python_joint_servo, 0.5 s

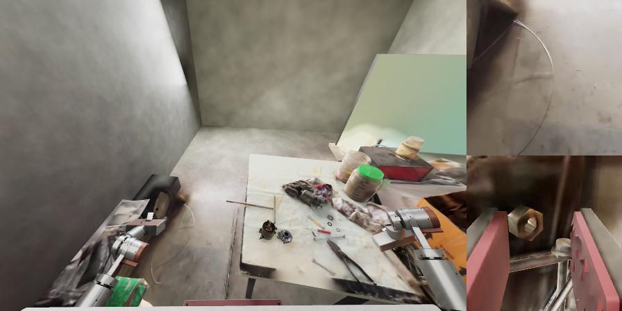R joints 107 -53 -88 -90 0 100 -16, 372 -734 49, 6 -58 -81, 7 -81 59, 20. L joints -80 -89 103 -101 16 44 -18, 550 421 -15, 75 1 -66, -1 -100 -3, 84. Torso joints 84. Base. Camera 58 -2 801, 80 0 -61, -1 -100 0
right.servo_j([1.862, -0.922, -1.534, -1.575, 0.006, 1.752, -0.282])
right.gripper.move(0.020)
left.servo_j([-1.394, -1.560, 1.800, -1.771, 0.287, 0.776, -0.311])
left.gripper.move(0.084)
torso.move(0.084)
base.move(0.000, 0.000, 0.000)

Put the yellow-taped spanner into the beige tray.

right.servo_j([1.939, -0.941, -1.559, -1.715, -0.020, 1.957, -0.304])
right.gripper.move(0.018)
base.move(0.000, 0.000, -0.002)
